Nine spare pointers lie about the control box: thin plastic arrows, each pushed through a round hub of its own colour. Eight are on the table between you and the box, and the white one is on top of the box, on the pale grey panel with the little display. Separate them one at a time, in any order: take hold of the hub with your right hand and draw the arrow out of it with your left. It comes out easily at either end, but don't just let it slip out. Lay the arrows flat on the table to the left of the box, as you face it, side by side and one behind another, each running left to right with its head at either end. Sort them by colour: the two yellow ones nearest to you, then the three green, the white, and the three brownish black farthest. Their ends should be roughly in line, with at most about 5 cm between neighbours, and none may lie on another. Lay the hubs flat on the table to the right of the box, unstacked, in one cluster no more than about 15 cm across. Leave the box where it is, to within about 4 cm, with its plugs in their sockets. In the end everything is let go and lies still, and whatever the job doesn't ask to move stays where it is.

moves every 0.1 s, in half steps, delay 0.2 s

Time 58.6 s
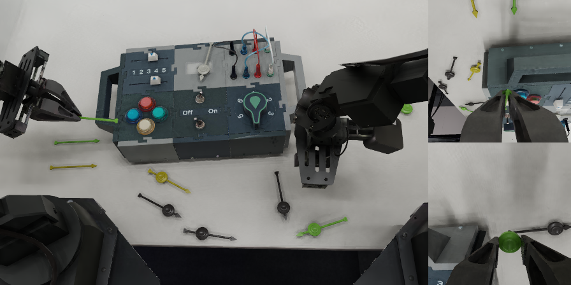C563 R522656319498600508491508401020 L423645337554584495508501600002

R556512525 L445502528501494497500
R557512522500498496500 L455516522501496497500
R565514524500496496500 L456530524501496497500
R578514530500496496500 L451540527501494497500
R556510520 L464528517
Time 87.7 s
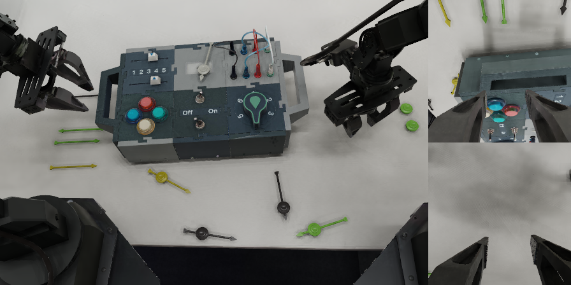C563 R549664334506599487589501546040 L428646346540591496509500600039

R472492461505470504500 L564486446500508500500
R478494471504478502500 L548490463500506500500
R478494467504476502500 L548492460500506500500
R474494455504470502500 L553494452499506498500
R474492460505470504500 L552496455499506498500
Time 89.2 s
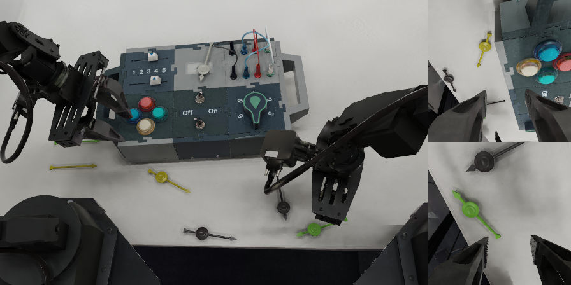C563 R530659301503600498531501595040 L447642328540591493518499598039

R482508466500478504500
R483508471501480502500
R489510474500484500500
R490510478500486500500
R495508487500492500500
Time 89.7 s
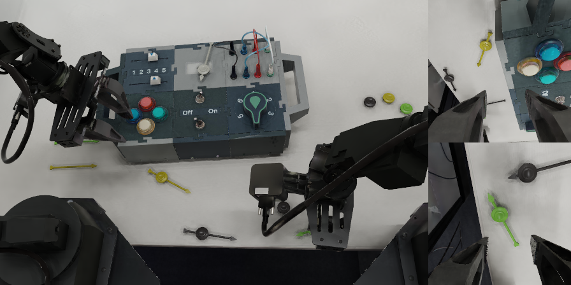C563 R526659294501600499514501599040 L447642328540591493518500598039

R499510491500492500500
R500514496500492500500
R500518496500490500500
R501520495498492501500
R501516495498492501500
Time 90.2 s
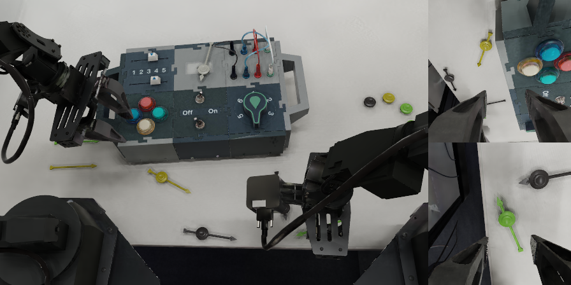C563 R525661292500600499507501600040 L447642328541591493518500598039

R502512496
R502508496
R502506496
R503504498
R503504498
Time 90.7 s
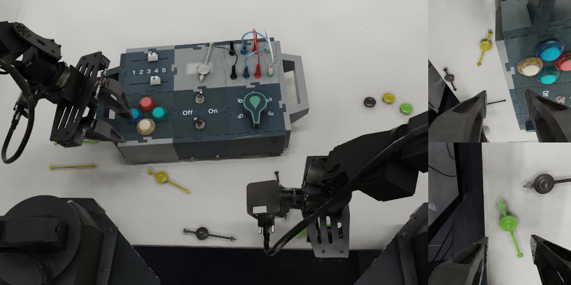C563 R524663292499600499502501600040 L447642328541591493518500598039

R502504499
R502502499
hold
hold
hold
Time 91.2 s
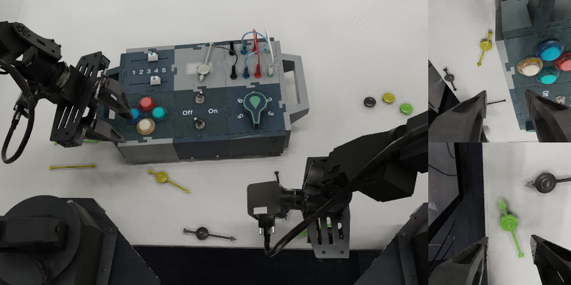C563 R525664291500600499502501600040 L447642328541591493518500598039

hold
R502510499
R503518501500504500500
R503534501
R505546501
R504542500
R504534500
R503524501
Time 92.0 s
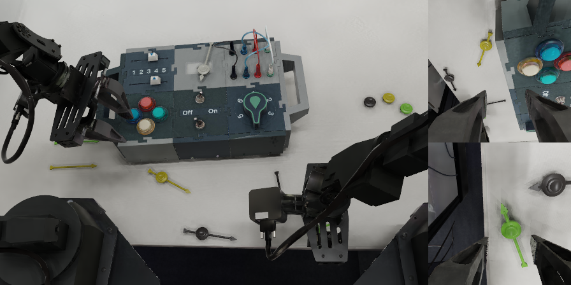C563 R525670291499600499502501600040 L447642328541591493518500598039

R501516502
R503512501
R501508502
R503506501500502500495
R501502502500502500495
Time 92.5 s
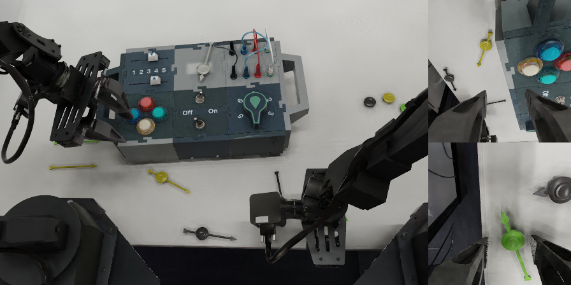C563 R526674291499600499503501600040 L447642328541591493518500598039

R501500502500502500494
R501500502502502499494
R503500501502502499494
R501500502500500500494
R502500499500500500494
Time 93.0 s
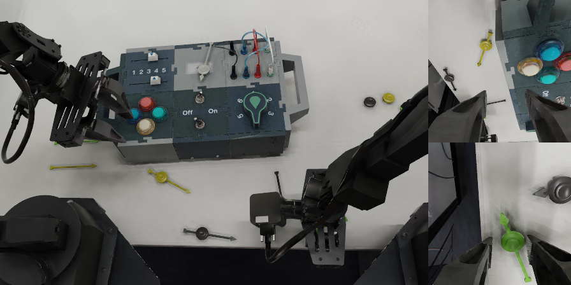C563 R526675291499600499504501600031 L447642328541591493518500598039

R502500499500500500494
R501500502500500500494
R498500501500500500494
R500500500500500500494
R498500501500500500495
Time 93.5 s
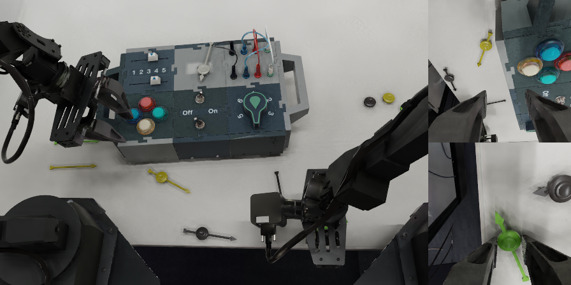C563 R526675291499600499504501600022 L447642328541591493518500598039

R500500500500500500507
R497490502
R495482503
R486462508500496500500
R476448514501492502500
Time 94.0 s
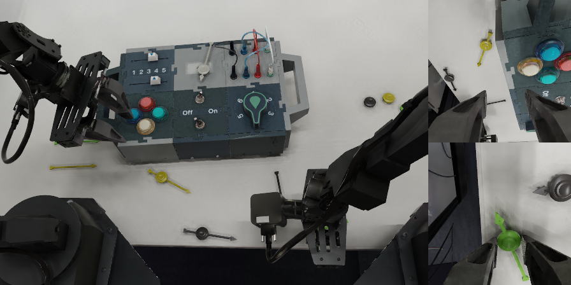C563 R526674291500600499504501600022 L447642328541591493518500598039

R464448521502478503500
R460454523500468504500
R463464524500470504500
R468472521502476503500
R474482515500440504500
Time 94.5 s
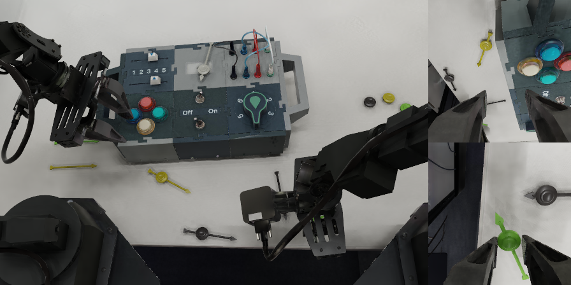C563 R523666293501600498488502599022 L447642328541591493518500598039

R482488508500400504500
R485492506500380504500
R487494505500378504500
R487494505500374504500
R489494504500374504500
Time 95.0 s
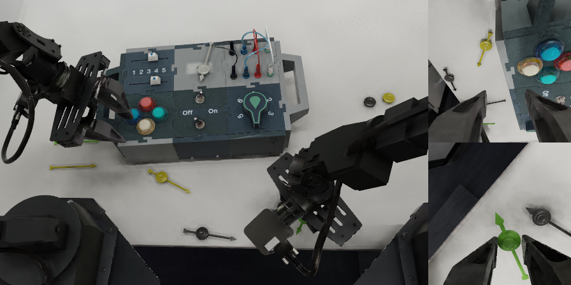C563 R520664295501600498429502571022 L447642328541591493518500598039

R488494503500376504500 L510500497
R489494502500376504500 L518502492
R489494502500374504500 L542506480498502497500
R492496502500374504500 L561508469497504495500
R487492505500420504500 L573508462499504494500
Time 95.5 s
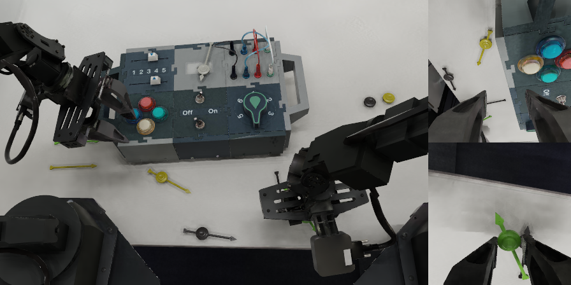C563 R520663295501600498403501476022 L449642327541591493518500598039

R482486508501464502500 L576508460499504494500
R479484512501488502500 L571508463500504496500
R464474521502486503500 L571510463500504496500
R453464530503480505500 L573510462499502494500
R448460533503478505500 L568512462497502495500
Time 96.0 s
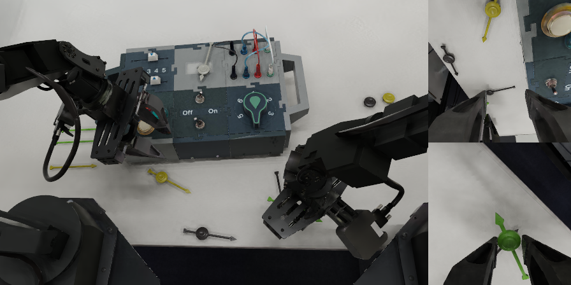C563 R518662296501600499426500433022 L465644320544589490521500598039

R463472524503486505500 L540510474
R467474522502488503500 L530510480
R465472523502486503500 L526510485497500499500
R463470524503486505500 L529510483
R467474522503488505500 L526508485
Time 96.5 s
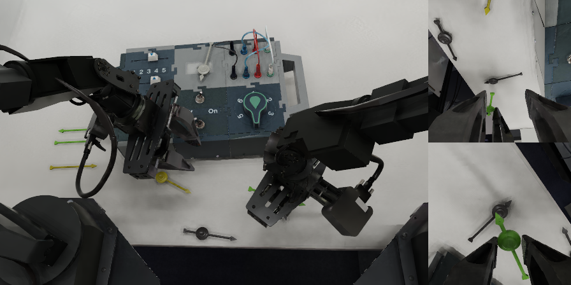C563 R510656301499600500435499424022 L476645315546588490523499597039

R469478518502490503500 L522506490499500498500
R475480517502492503500 L519504493
R482486513 L512502497
R484488509501496502500 L510502497
R483486510 L511502498
